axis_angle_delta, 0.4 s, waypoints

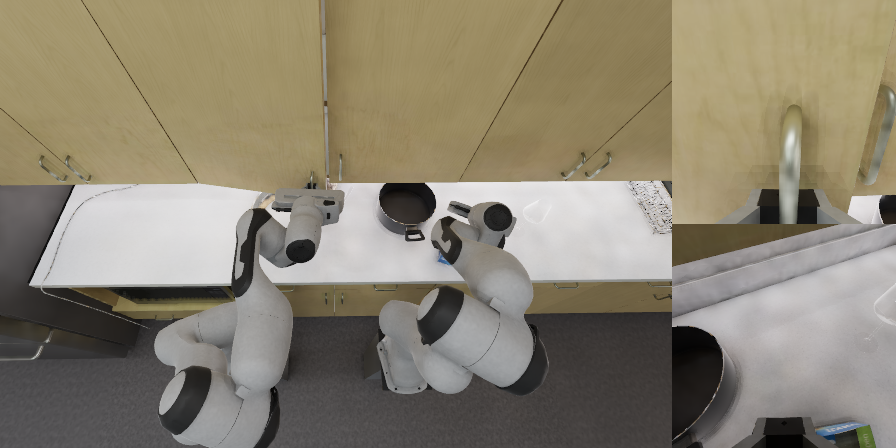R 374 -533 296, 49 -24 -84, -44 -90 -1, 0. L 405 16 434, 93 -5 -38, -5 -100 0, 8. Camera -160 -46 1230, 48 -1 -88, -1 -100 1

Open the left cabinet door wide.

right position: 0.0 0.0 0.0
left position: -5.4 1.8 0.1; rotation: 0.00 -0.11 -0.99 1.1; gripper: 0.0
